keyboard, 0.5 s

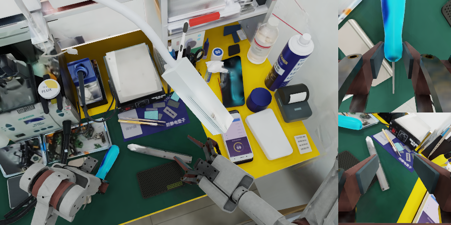R 40 691 196, -51 58 64, 55 -35 76, 53. L -189 769 131, 7 99 15, 92 0 -40, 27. Camera 808, 0 92 39, 100 0 0

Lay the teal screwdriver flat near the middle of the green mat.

L> a2 f14 x14
